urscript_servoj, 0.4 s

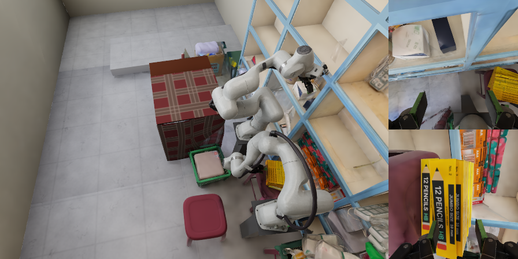R joints 89 81 23 -98 -77 82 94, 53 58 -302, 96 -16 -24, 24 -3 97, 59. L joints 9 -87 7 -165 3 106 13, 246 369 291, 48 4 -88, 0 -100 -4, 88. Camera -555 -489 1264, 5 53 -85, 100 -9 0
servoj([1.5581, 1.4205, 0.3995, -1.7047, -1.3461, 1.4233, 1.6354]) # right
rq_move(83) # right
servoj([0.1654, -1.5208, 0.1192, -2.8859, 0.0589, 1.8587, 0.2214]) # left
rq_move(0) # left

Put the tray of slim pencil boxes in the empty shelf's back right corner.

servoj([1.6528, 1.6117, 0.2946, -1.4370, -1.2606, 1.3365, 1.5883]) # right
rq_move(1) # right
